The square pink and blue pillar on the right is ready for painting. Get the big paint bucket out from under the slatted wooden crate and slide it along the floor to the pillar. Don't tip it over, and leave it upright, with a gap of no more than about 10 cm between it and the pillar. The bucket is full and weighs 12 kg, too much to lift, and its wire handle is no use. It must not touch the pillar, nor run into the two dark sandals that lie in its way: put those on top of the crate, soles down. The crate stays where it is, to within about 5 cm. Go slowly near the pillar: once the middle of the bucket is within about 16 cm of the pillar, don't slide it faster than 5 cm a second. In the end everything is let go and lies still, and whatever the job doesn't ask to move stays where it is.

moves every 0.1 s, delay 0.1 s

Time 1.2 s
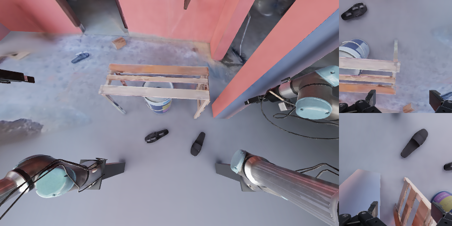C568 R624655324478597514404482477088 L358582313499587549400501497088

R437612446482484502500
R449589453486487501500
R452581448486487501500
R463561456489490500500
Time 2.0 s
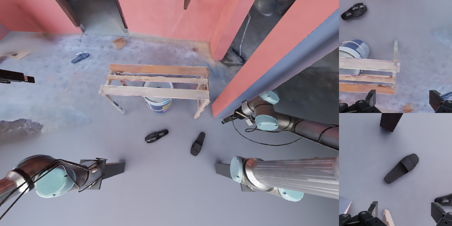C568 R603692305476596489411473464088 L358582313499587549400501497088

R498503497
R499501498
hold
hold
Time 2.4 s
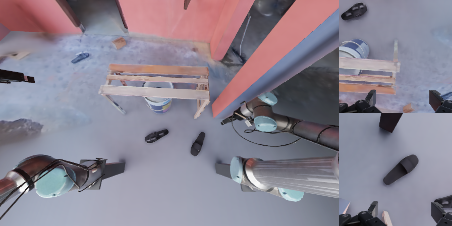C568 R602692304476596489411473464088 L358582313499587549400501497088

R500502501
R498507503500498499500
R495517506500496499500
R490528509501493498500
R485540513502491497500
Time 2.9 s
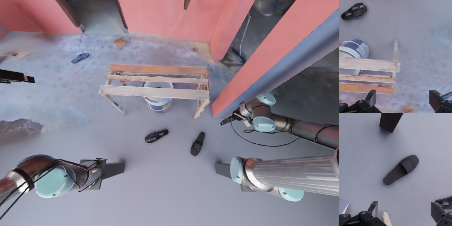C568 R602694304476596489411474463088 L358582313499587549400501497088

R480553513502488496500
R474564512503486495500
R468575508503484494500
R463584502504483494500
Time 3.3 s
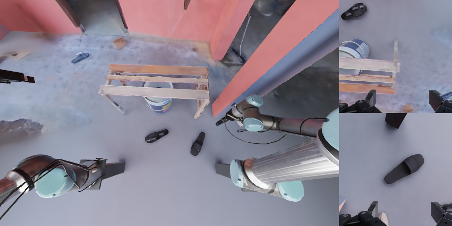C568 R596708307481597488415478453088 L358582313499587549400501497088

R459592494505481493500
R456597485505481493500
R455599474506480493500
R456600463506480494500
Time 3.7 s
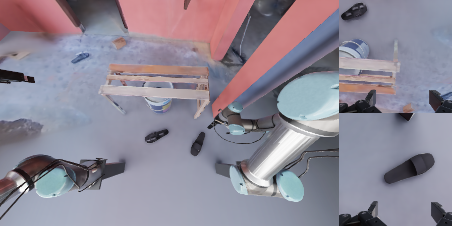C568 R587728306487599489421484441088 L358582313499587549400501497088

R459597453506480494500
R463593445506480495500
R469586439506481495500
R475578435506482495500
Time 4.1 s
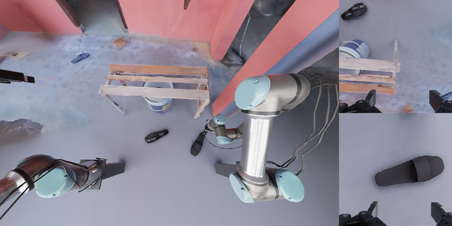C568 R577751296494600493432491428088 L358582313499587549400501497088

R481568435506484496500
R487558438505485496500
R492547444505488497500
R496537453504490498500
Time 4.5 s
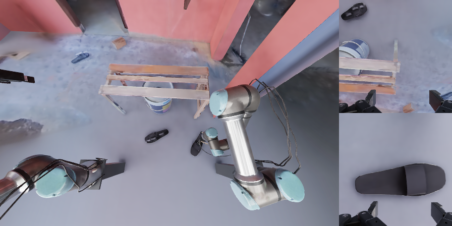C568 R572768280498600497443496418088 L358582313499587549400501497088

R498526466503493498500
R499517478502496499500
R500509488
R500505494
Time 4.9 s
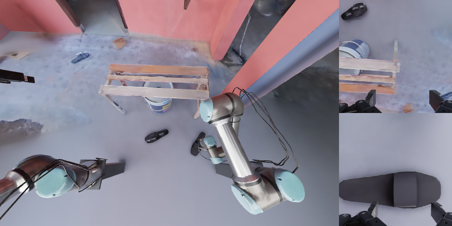C568 R571776271500600500448500414088 L358582313499587549400501497088

R500503498
hold
hold
hold
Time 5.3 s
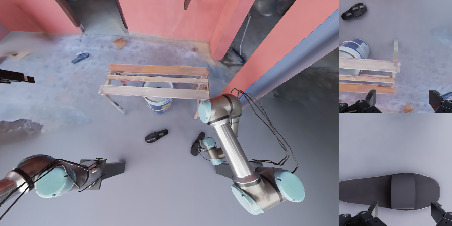C568 R571776270500600500449500414088 L358582313499587549400501497088

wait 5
L504505504499502501500
L516519516497508503500
L534542533493517506500
L556571550489527510500
L579602560485538513500
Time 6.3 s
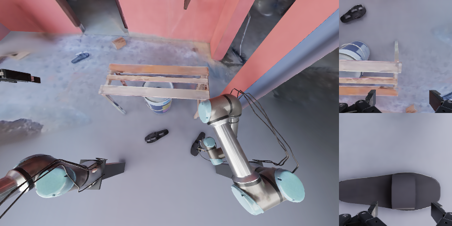C568 R571777270500600500449500414088 L362587317500588547400498503088

L567588548487532511500
L581612545484540513500
L561585530488530510500
L576613525485539512500
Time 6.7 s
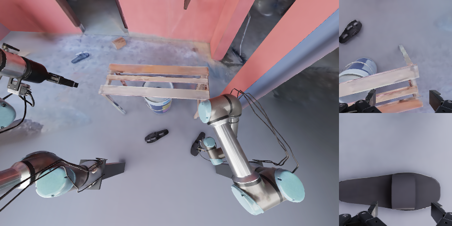C568 R571777270500600500449500414088 L379609330503593536406490532088

L558588515489530509500
L572619507485540512500
L555593502489531509500
L566622490485541511500
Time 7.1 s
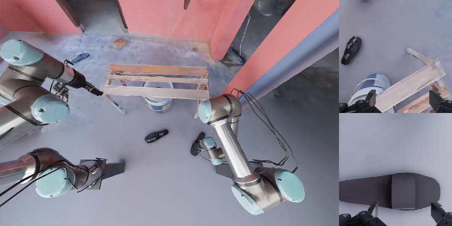C568 R571777270500600500449500414088 L395633335503597524420488559088

L549595489488531508500
L556621474485540510500
L541593477488531507500
L543613461485539509500
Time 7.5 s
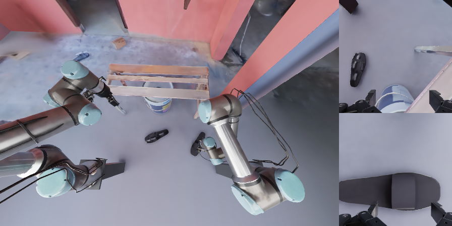C568 R571777270500600500449500414088 L409659332500599512443490581088

L540625447483544509500
L530601454486536508500
L524604445485538508500
L515596443486536507500
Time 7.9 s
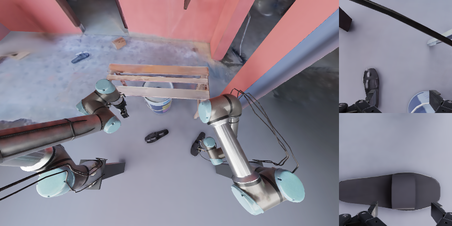C568 R571777270500600500449500414088 L418686322495600500472498596088

L509587444487533506500
L505569453489527505500
L502546467492518503500
L500527480495511502500
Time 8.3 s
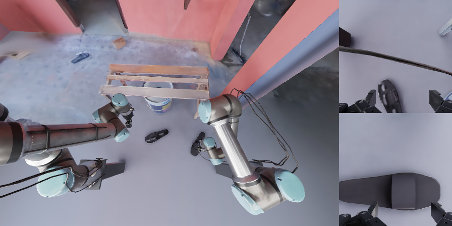C568 R571777270500600500449500414088 L422709309488599491501509600088

L500514489497506501500
L500507494499503500500
L500504497
L500502498
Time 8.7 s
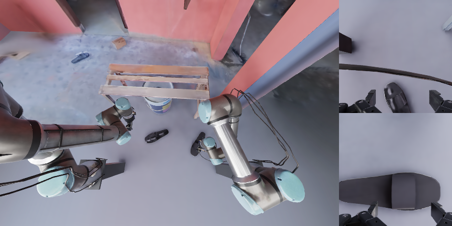C568 R571777270500600500449500414088 L422712306487599490506511599088

hold
hold
hold
L503503501500502500500
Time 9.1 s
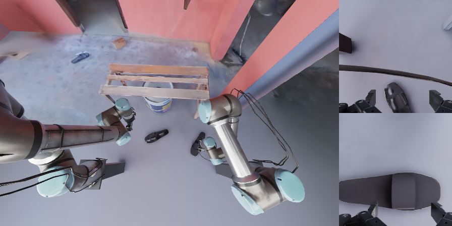C568 R571777270500600500449500414088 L422712306488599490506511599088

L513514503500508499500
L527530505500516497500
L542549505500527495500
L555569503500536493500
L563587498501545492500
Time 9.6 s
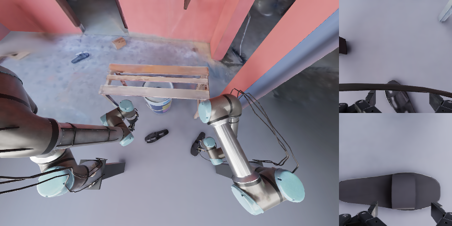C568 R571777270500600500449500414088 L427719307488599491519511598088

L566601490501551491500
L564610482502555491500
L556614474502556491500
L546611469502554492500
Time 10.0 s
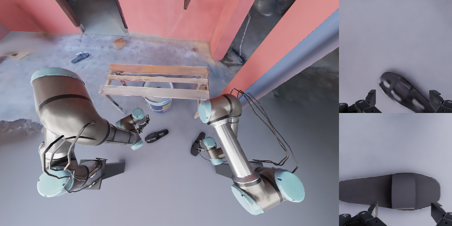C568 R571777270500600500449500414088 L443742305493600496556508582088

L534602467502549493500
L523586469502541494500
L514564475502531496500
L508542483501520497500
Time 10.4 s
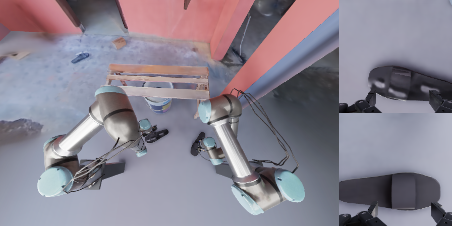C568 R571777270500600500449500414088 L452769297498600499587502549088

L504524490501512498500
L502512495500506499500
L502506498
L501503499
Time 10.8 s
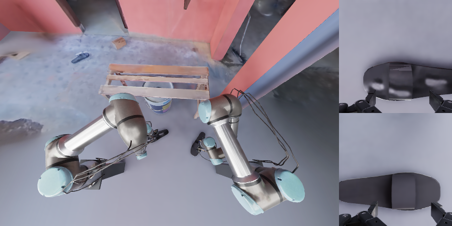C568 R571777270500600500449500414088 L453774294500600500591500541088

hold
hold
hold
hold
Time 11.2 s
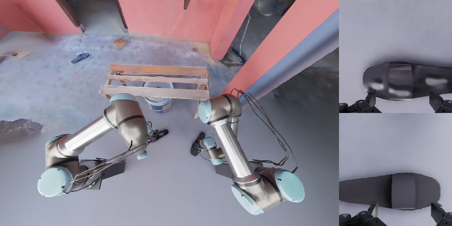C568 R571777270500600500449500414088 L454775294500600500592500540088

hold
R500504499 L500503500
R500508499 L500508500
R501514498 L500513500
R501518497 L500518500
R501521497 L500521499
R501519497 L500519499
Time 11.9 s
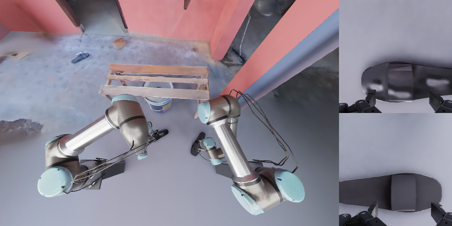C568 R571779270500600500449500414088 L454777294500600500592500540088

R501519497 L500518499
R501518497 L500517499
R501517497 L500517500
R501516498 L500516500
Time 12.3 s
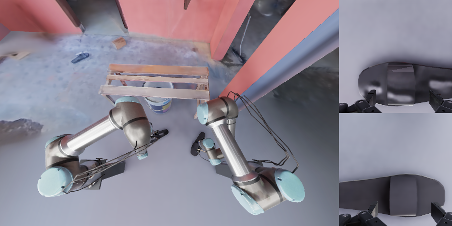C568 R572784269500600500449500414088 L454782294500600500592500540088

R501515498 L500515500500499500500
R500512498 L500512500
R500511499 L500511500
R500511499 L499510499
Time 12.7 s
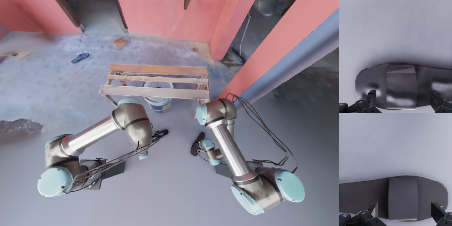C568 R572787269500600500449500414088 L454786294500600500592500540088

R500510499 L499510499
R500510499 L499509499
R500509499 L500509500
R500508499 L500508500
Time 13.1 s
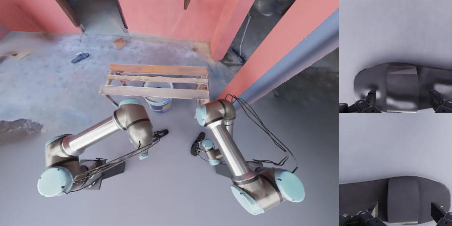C568 R572790269500600500449500414088 L454788294500600500591500541088

R500508499 L500507500
R500507499 L500507500
R500506499 L500506500
R500505499 L500505500
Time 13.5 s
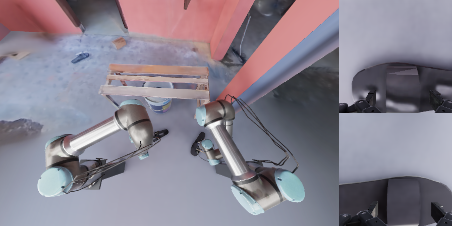C568 R572792268500600500449500414088 L454790294500600500591500541088

R500505499 L500505500
R500504499 L500504500
R500504499 L500504500
R500504499 L500504500
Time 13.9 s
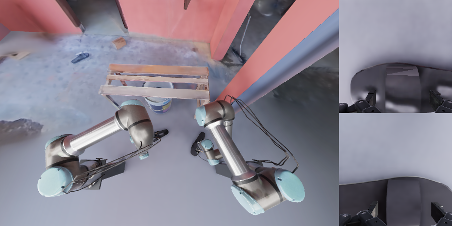C568 R572793268500600500449500414088 L454791294500600500591500541088

R500504500 L500504500
R500504500 L500504500
R500504500 L500504500
R500505499 L500504500
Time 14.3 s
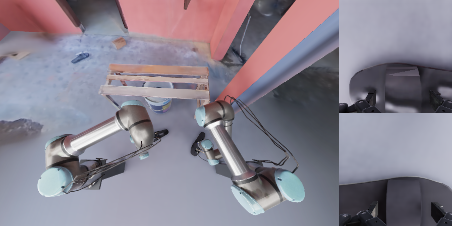C568 R572794268500600500449500414088 L454792294500600500591500541088

R500505499 L500504500
R500505499 L500504500
R500504499 L500503500
R500503499
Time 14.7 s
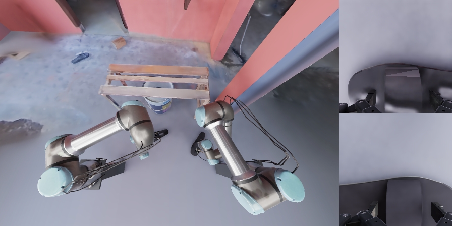C568 R572795269500600500449500414088 L454793294500600500591500541088

R500502499
hold
R500500499500500500460 L500500500501500500460
R500500499500500500460 L500500500501500500460
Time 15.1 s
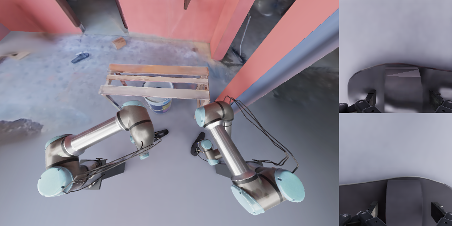C568 R572795268500600500449500414088 L454793294500600500591500541088

R500500499500500500460 L500500500500500500460
hold
R500499500500500500460 L499500500500500500460
R500499500500500500460 L499500500500500500460
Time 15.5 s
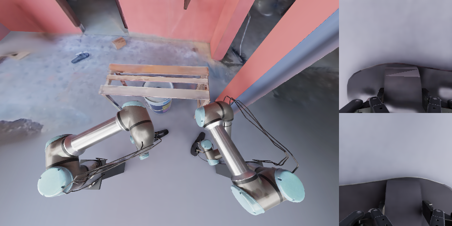C568 R572795268500600500449500414060 L454793294500600500591500541058

R500499500500500500460 L499500500500500500460
R500499500500500500460 L499500500500500500460
R500500500500500500460 L499500500500500500460
R500500501
